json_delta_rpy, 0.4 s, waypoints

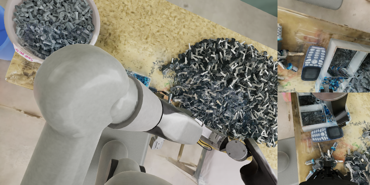R 291 -109 88, 21 63 -75, 97 -22 8, 0. L 349 26 78, 32 25 -91, -29 94 16, 11. Camera 265 189 804, 10 -17 -98, 30 -93 19

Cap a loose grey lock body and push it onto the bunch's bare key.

{"right": {"position": {"x": -0.1, "y": 0.0, "z": 0.0}, "rotation": {"roll": 0.0, "pitch": 0.0, "yaw": -0.1}}, "left": {"position": {"x": 0.0, "y": 0.9, "z": -9.1}, "rotation": {"roll": 0.1, "pitch": 0.0, "yaw": 0.0}, "grip": 0.00}}
